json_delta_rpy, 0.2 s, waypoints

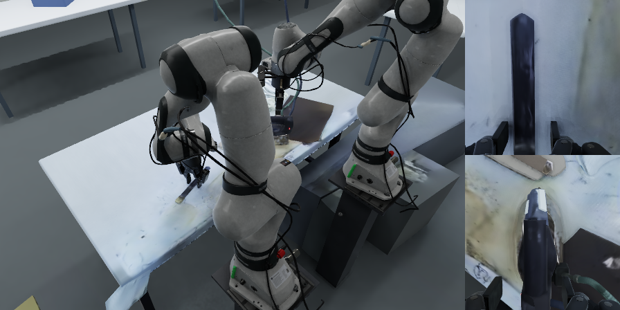R 394 -226 168, 0 0 -100, 68 -74 0, 64. L 413 221 14, -1 1 -100, -95 -31 1, 47. Camera -326 682 950, 55 -49 -68, -67 -74 0

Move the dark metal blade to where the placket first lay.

{"right": {"position": {"x": -0.1, "y": 0.0, "z": -0.2}, "rotation": {"roll": 0.0, "pitch": 0.0, "yaw": -0.1}}, "left": {"position": {"x": 5.9, "y": -3.8, "z": -14.0}, "rotation": {"roll": -0.4, "pitch": -0.3, "yaw": 0.1}}}
